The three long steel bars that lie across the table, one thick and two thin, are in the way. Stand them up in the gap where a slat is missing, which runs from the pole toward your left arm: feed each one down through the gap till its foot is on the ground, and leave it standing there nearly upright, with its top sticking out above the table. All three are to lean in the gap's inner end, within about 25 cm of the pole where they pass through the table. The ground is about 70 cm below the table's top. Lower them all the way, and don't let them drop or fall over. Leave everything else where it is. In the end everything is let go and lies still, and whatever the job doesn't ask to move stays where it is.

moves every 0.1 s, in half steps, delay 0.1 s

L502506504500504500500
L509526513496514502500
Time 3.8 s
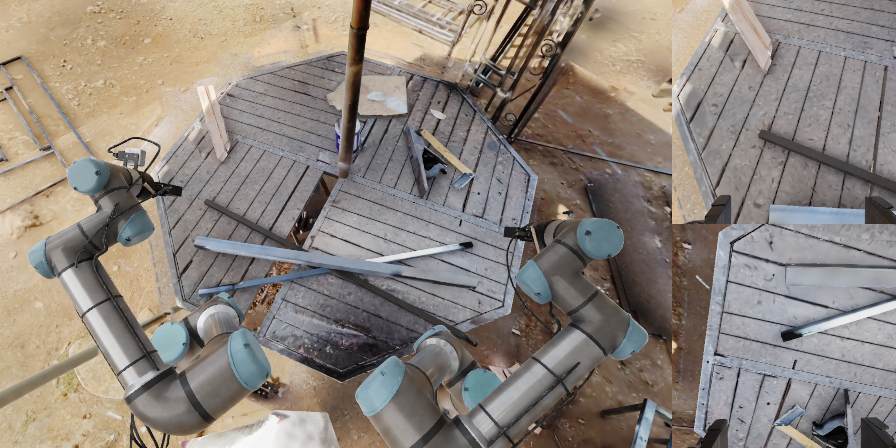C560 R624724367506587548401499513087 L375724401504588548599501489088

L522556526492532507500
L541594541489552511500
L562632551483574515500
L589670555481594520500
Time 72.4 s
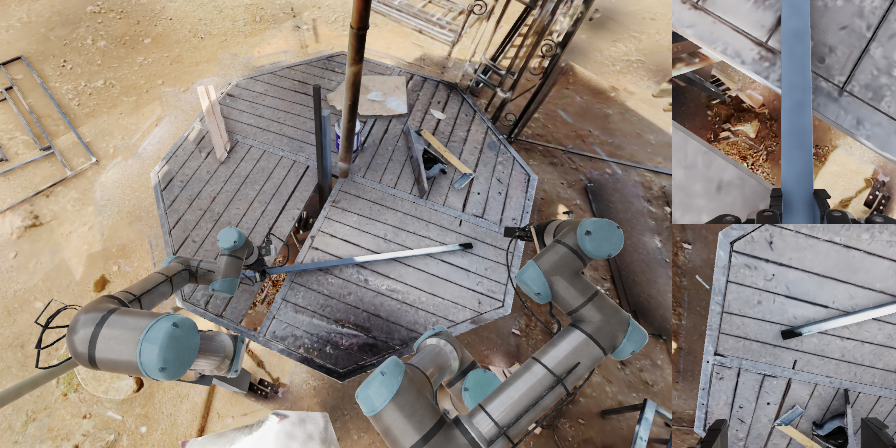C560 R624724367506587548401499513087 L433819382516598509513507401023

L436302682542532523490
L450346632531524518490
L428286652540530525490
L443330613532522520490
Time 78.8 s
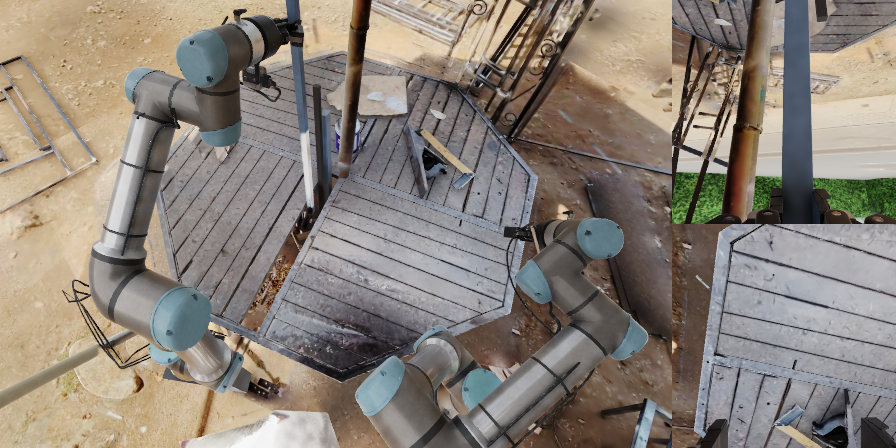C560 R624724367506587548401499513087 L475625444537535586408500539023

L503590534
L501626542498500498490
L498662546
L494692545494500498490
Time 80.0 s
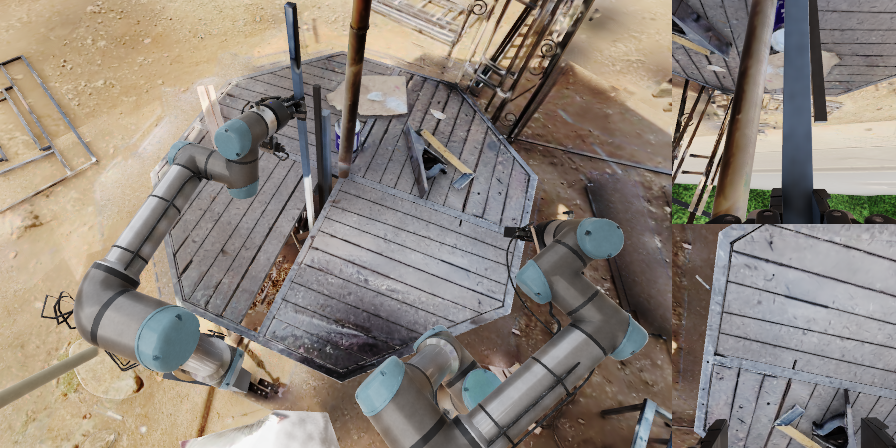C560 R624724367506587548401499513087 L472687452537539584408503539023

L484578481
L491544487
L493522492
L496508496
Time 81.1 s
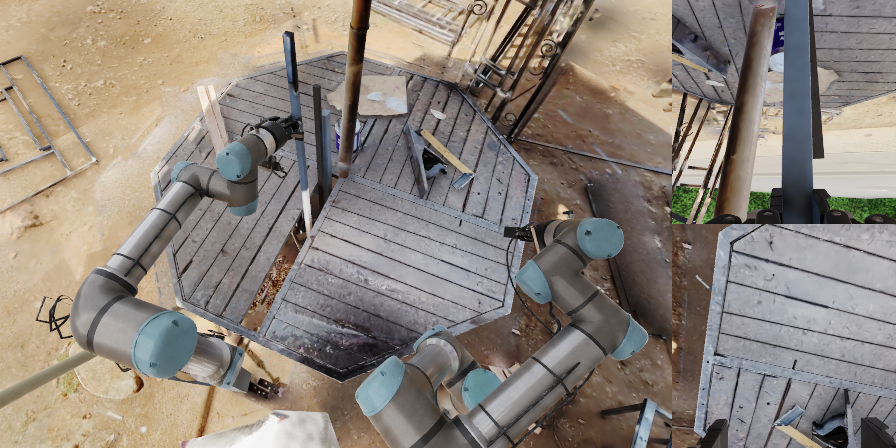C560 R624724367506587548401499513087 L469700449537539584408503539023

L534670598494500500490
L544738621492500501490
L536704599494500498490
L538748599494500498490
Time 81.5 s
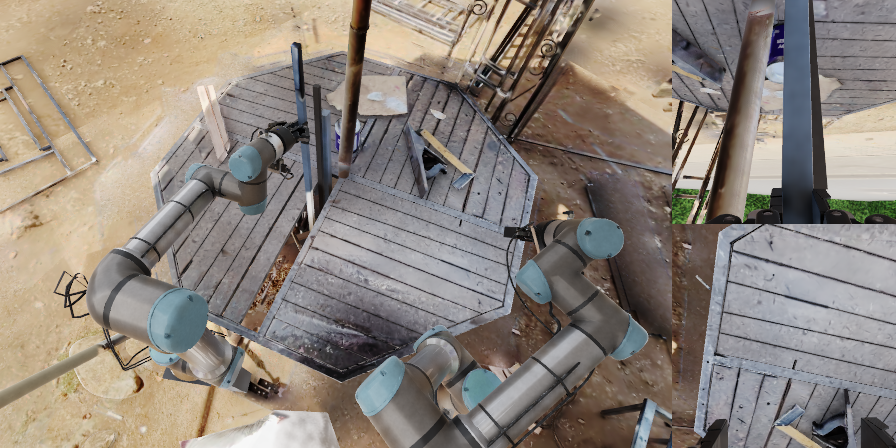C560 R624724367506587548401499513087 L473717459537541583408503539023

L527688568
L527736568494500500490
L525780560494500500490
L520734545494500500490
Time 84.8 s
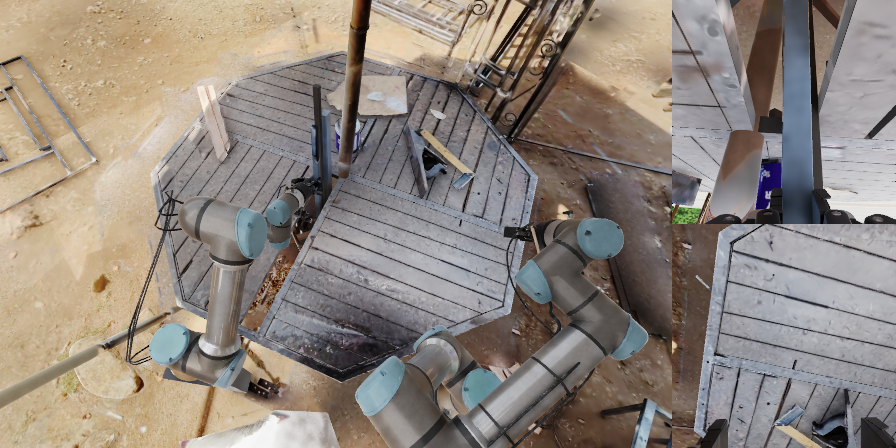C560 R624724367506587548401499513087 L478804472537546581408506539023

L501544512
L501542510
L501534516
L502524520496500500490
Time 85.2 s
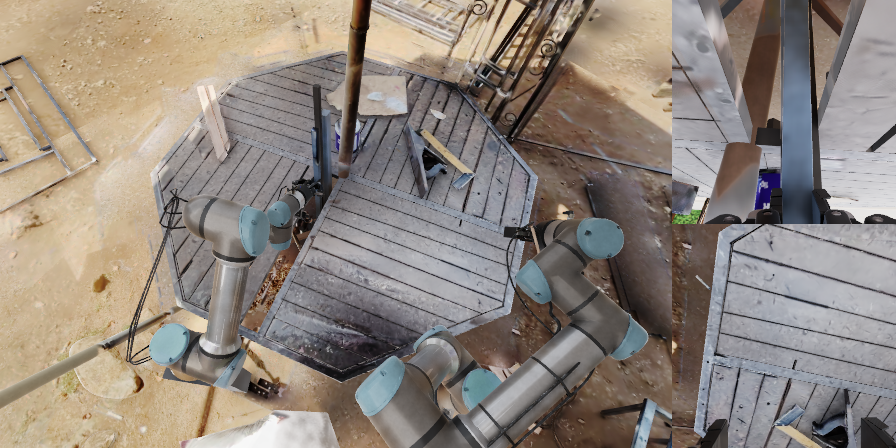C560 R624724367506587548401499513087 L478809474537546581408506539023

L504518522
L504514522
L504514522494500500490
L504514520
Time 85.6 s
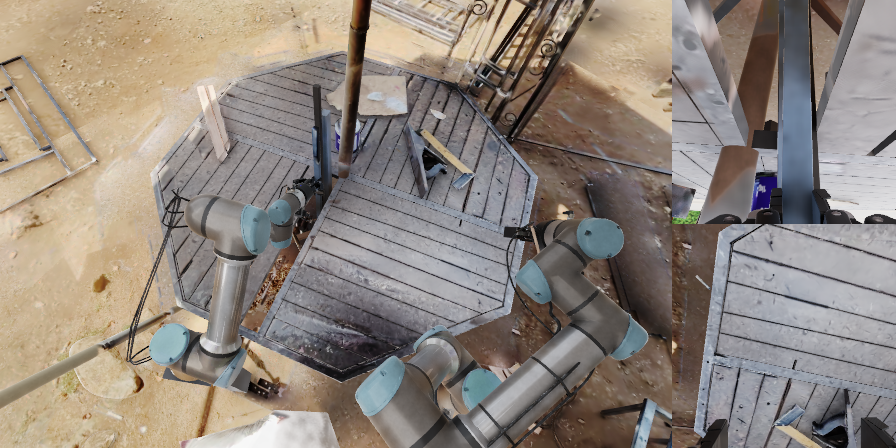C560 R624724367506587548401499513087 L479810476537547580408506539023

L503514518
L501514516
L501514514
L501514512496500500490
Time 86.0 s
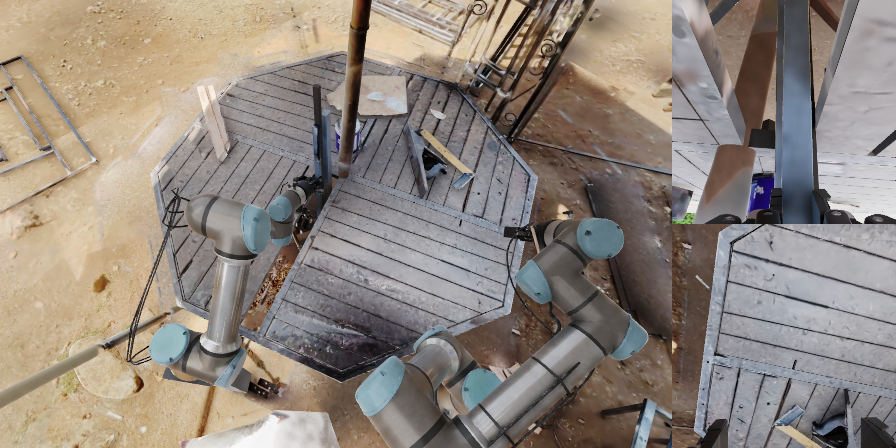C560 R624724367506587548401499513087 L479810479537548580408507539023

L501512512
L503512510
L503512510
L503512508496500500490
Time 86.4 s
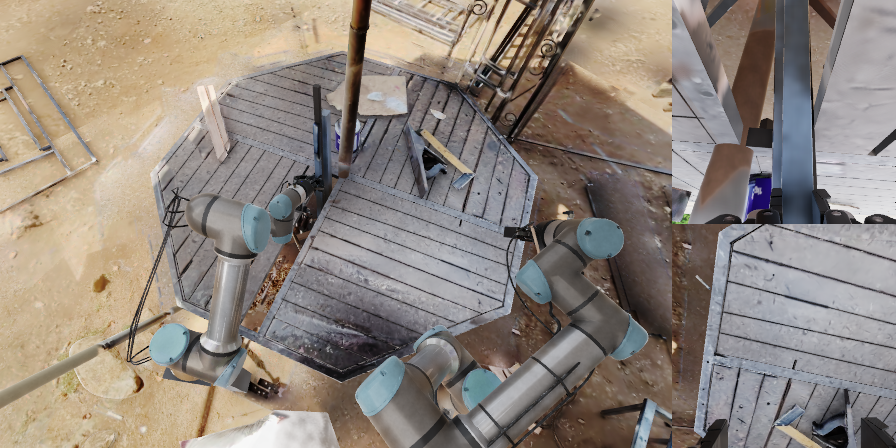C560 R624724367506587548401499513087 L479810481537548579408507539023

L501512508
L500512506
L500512506
L500512506
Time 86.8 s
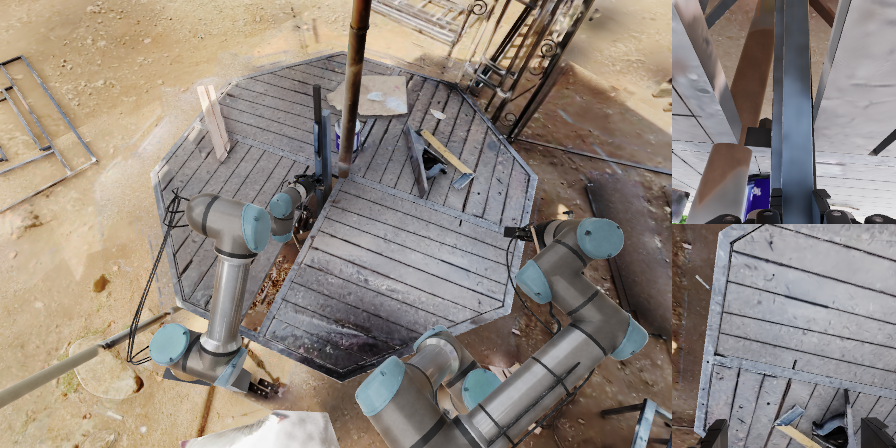C560 R624724367506587548401499513087 L479811482537549579408507539023

L502512506496500500490
L502512506
L502512506
L502512506
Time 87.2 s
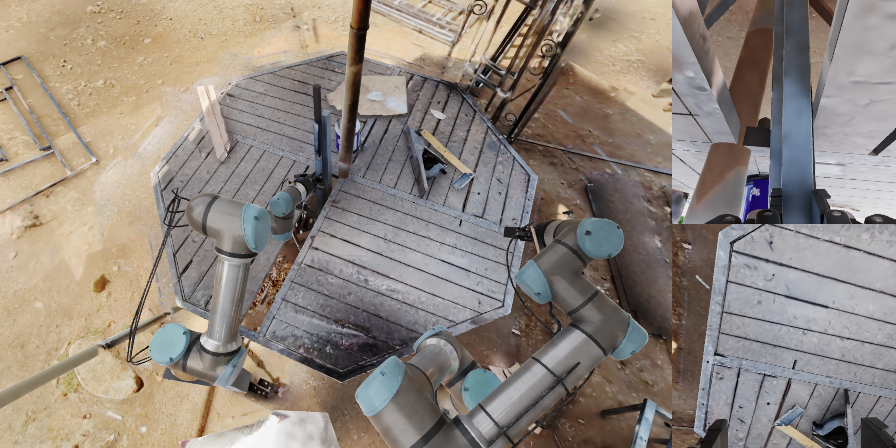C560 R624724367506587548401499513087 L479811483537549579408507539023

L500512506
L500512504
L500512502
L500512500
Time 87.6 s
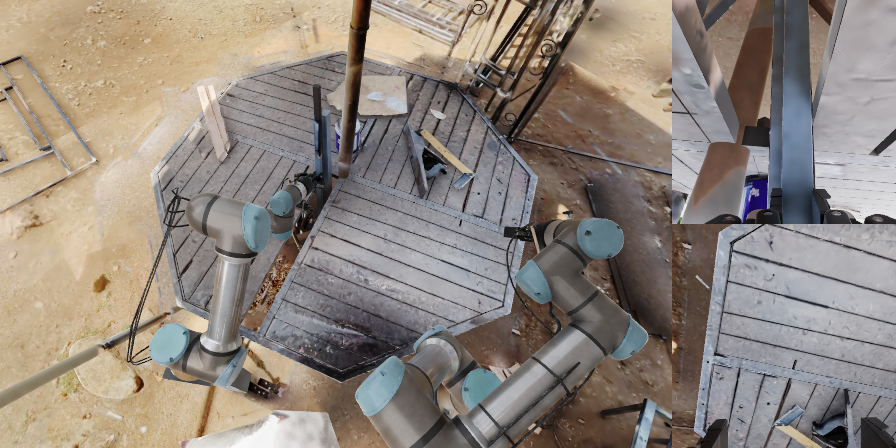C560 R624724367506587548401499513087 L480811483537549579408508539023

L500512500
L500512498
L500510498
L500510498
L500510498
L500510498
L500510498
L500510496
L500510496
L500510496
L500508496496500500533
L500508496496500500533
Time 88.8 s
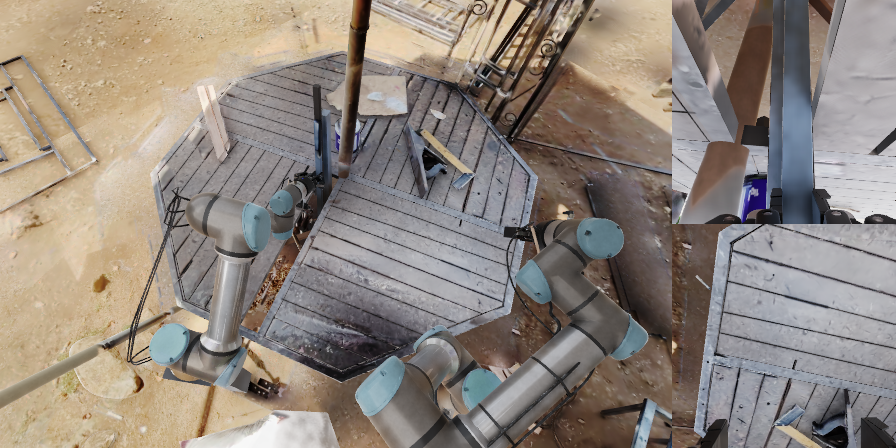C560 R624724367506587548401499513087 L480811484537549579408508539023

L500508496496500500533
L500506496496500500533
L500500498500500500528
L500498498500500500512
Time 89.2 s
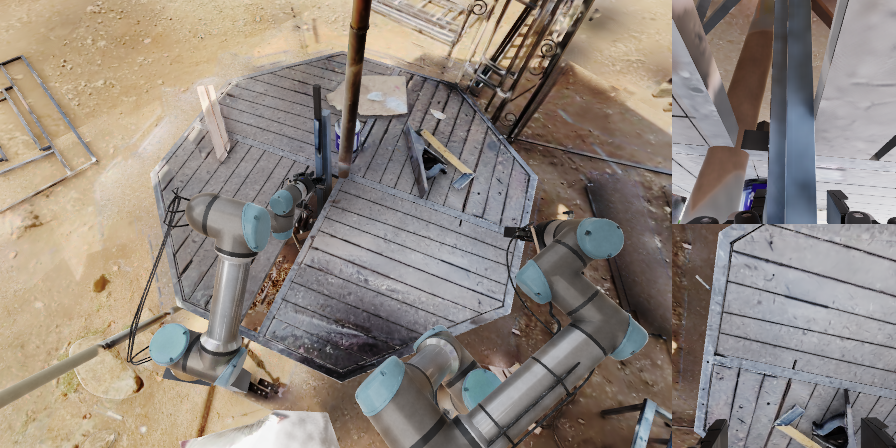C560 R624724367506587548401499513087 L480812484537550578408508539050

L497486492
L493478487
L490468481
L488462477
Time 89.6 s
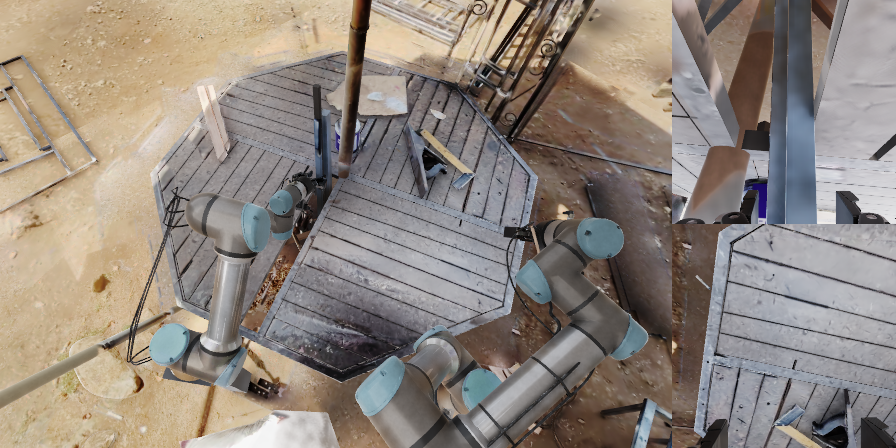C560 R624724367506587548401499513087 L479811483537551578408508539055

L488460473
L486458473
L486458471
L486458471
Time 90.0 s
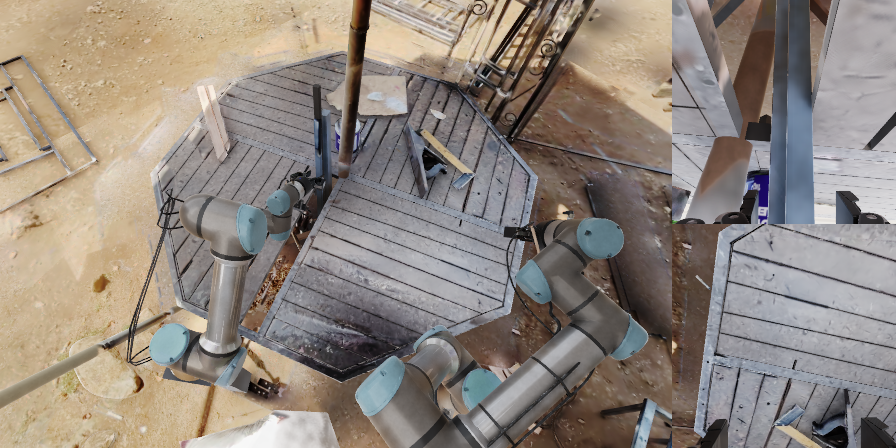C560 R624724367506587548401499513087 L478807480537551578408508539055

L488466479
L493476485
L495484490
L498490494
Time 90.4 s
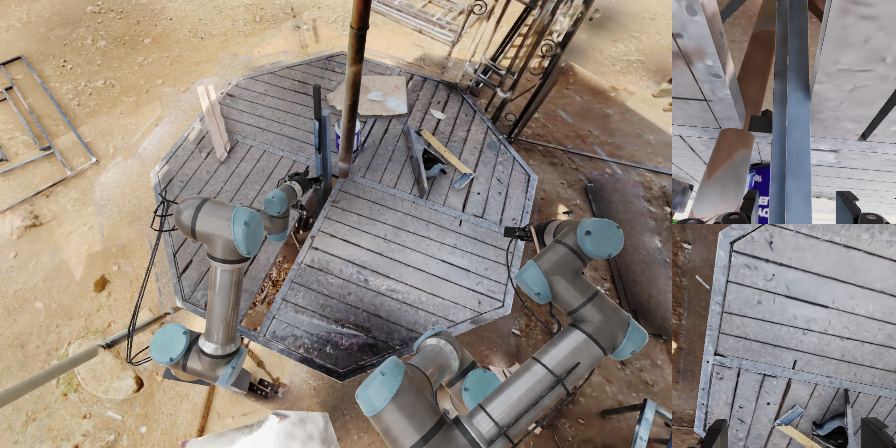C560 R624724367506587548401499513087 L476803477537551578408508539055

L500494498
L500496500
hold
hold
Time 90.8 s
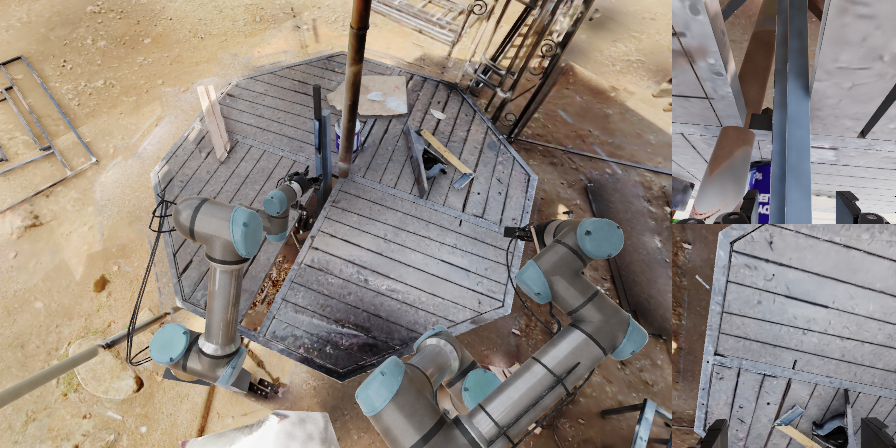C560 R624724367506587548401499513087 L476802477537550578408508539055

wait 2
L495484490
L481446459
L461398417
L440360370
L429344335
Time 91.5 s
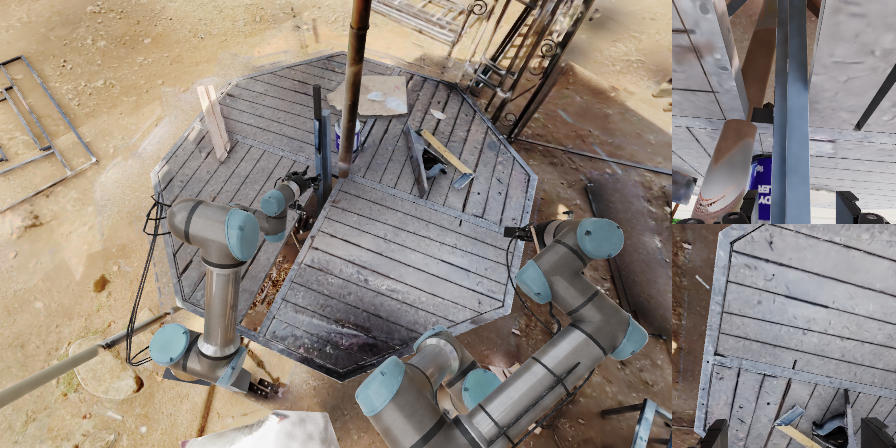C560 R624724367506587548401499513087 L474796473537550578408508539055

L426354323
L438386344
L457428389
L472460430
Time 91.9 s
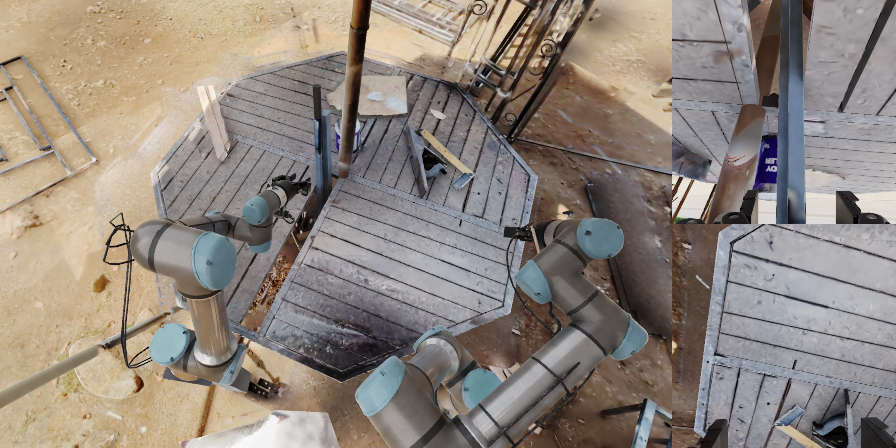C560 R624724367506587548401499513087 L466778454537550578408508539055

L485482463
L492492481
L497498490
L500500496
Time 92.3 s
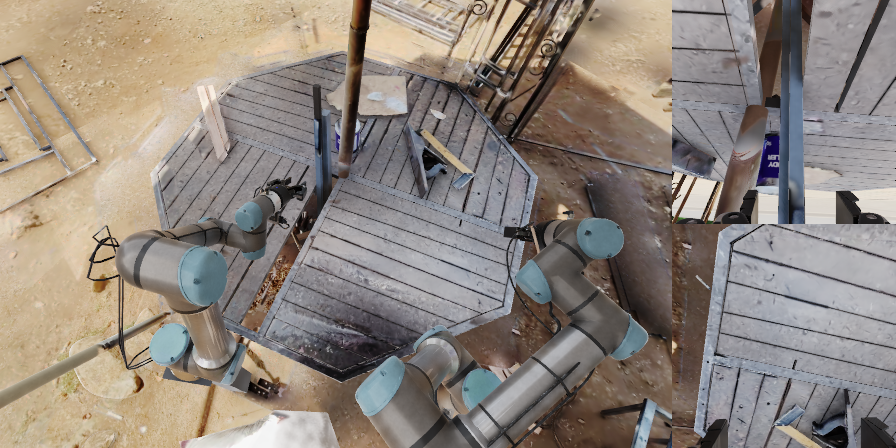C560 R624724367506587548401499513087 L463775447537550578408508539055

hold
hold
hold
hold
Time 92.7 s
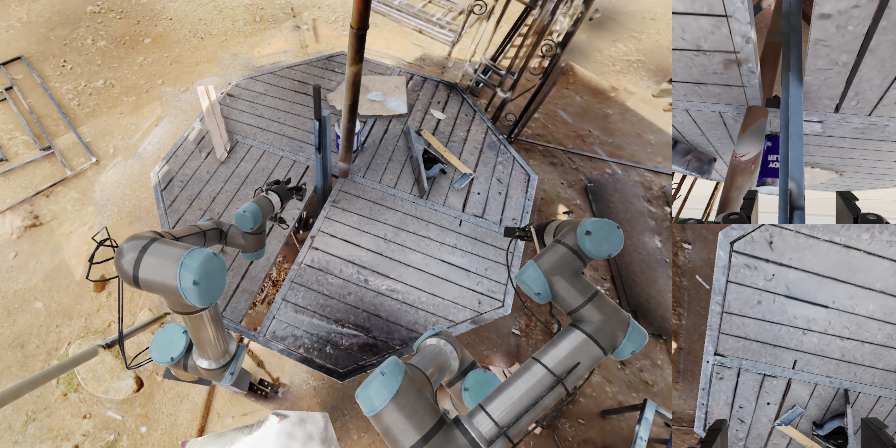C560 R624724367506587548401499513087 L463775447537550578408508539055

hold
hold
hold
hold
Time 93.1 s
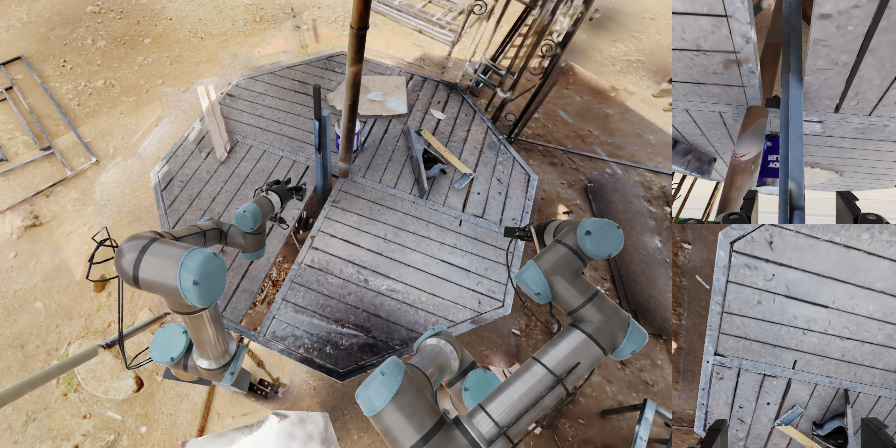C560 R624724367506587548401499513087 L463775447537550578408508539055

hold
hold
hold
hold
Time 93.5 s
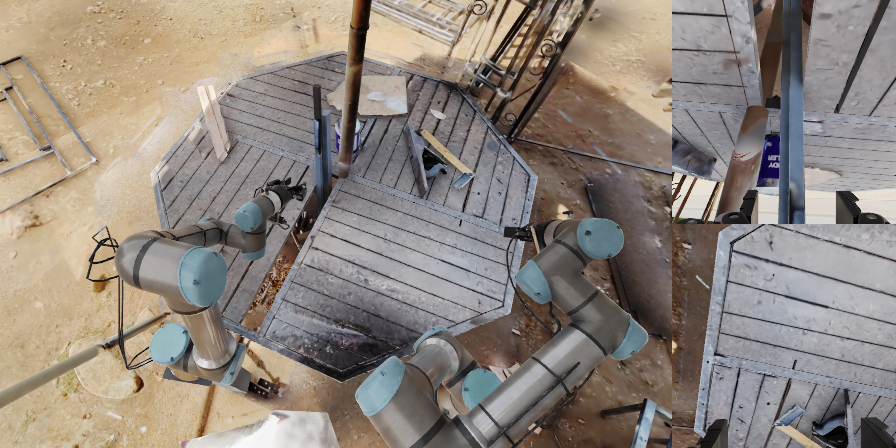C560 R624724367506587548401499513087 L463775447537550578408508539055

hold
hold
hold
hold
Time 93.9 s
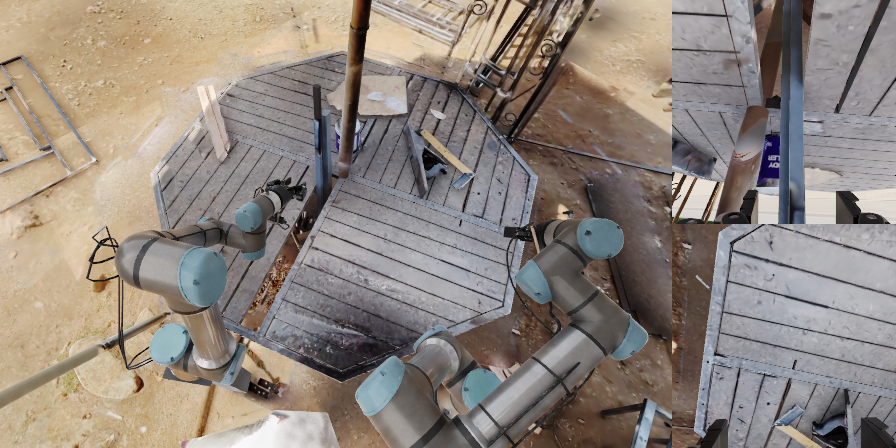C560 R624724367506587548401499513087 L463775447537550578408508539055

done
